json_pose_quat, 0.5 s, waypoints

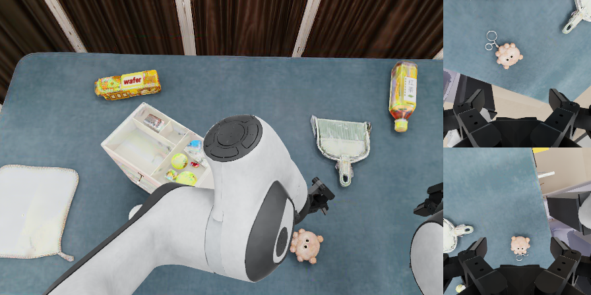R 312 -327 288, -4 0 -100, -97 24 4, 85. L 334 -150 229, -12 -43 -90, 61 -74 28, 85. Camera 220 -10 855, 38 3 -92, 6 -100 0
{"right": {"position": [0.312, -0.327, 0.288], "rotation": [0.017, 0.616, -0.787, -0.012], "gripper": 0.085}, "left": {"position": [0.334, -0.150, 0.229], "rotation": [0.190, 0.925, 0.303, -0.125], "gripper": 0.085}}

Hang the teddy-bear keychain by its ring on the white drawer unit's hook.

{"left": {"position": [0.329, -0.193, 0.078], "rotation": [0.184, 0.753, 0.584, -0.241]}}
